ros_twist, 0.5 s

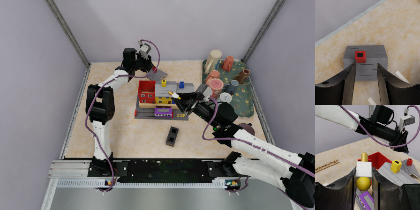R 250 -37 301, 58 79 21, 81 -59 -2, 22. L 590 90 149, 70 -62 -35, -65 -76 5, 32. Camera -110 21 863, 50 3 -87, 0 -100 -3

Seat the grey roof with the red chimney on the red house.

right_twist: {linear: {x: -0.001, y: 0.001, z: 0.000}, angular: {x: 0.00, y: 0.00, z: 0.00}}
right_gripper: {position: 0.000}
left_twist: {linear: {x: -0.010, y: -0.001, z: -0.073}, angular: {x: 0.00, y: 0.21, z: -0.08}}
left_gripper: {position: 0.032}
